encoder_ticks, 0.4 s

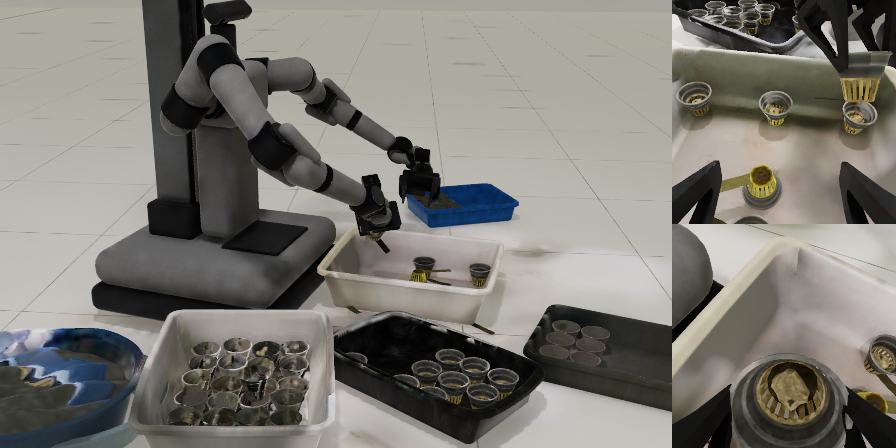R joints -52 21 -84 -80 21 -13 -45, 321 138 204, -37 72 -59, 84 53 12, 56. L joints -4 71 -18 -83 47 -28 -82, 386 307 228, 11 -92 -37, -99 -14 5, 67. Camera 890 -1644 893, -33 88 -34, 94 35 0
1452,2282,1094,1139,2284,1905,1533,56,2001,2853,1841,1106,2582,1732,1114,67

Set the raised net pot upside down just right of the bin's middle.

1611,2404,1208,1190,2438,1655,1486,16,2023,2619,1838,1153,2641,1688,971,68
